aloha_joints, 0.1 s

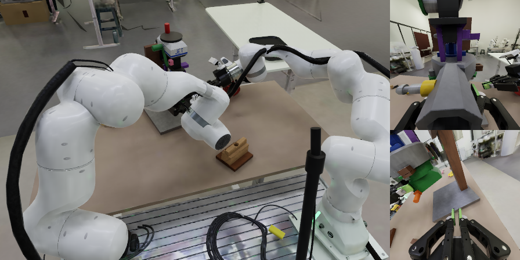R joints 142 -68 -116 -88 14 131 -79, 681 -102 67, -7 92 -39, 94 -6 -32, 12. L joints -29 22 -27 -122 112 101 -141, 563 22 152, 98 20 -8, 20 -98 1, 85. Camera -397 231 834, 72 -21 -66, -28 -96 0
[-0.502, 0.376, -0.467, -2.122, 1.961, 1.756, -2.462, 0.97, 2.485, -1.178, -2.028, -1.536, 0.241, 2.293, -1.385, 0.14]

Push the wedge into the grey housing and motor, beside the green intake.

[-0.515, 0.367, -0.482, -2.145, 1.924, 1.733, -2.472, 0.97, 2.400, -1.083, -2.006, -1.715, 0.274, 2.400, -1.321, 0.15]
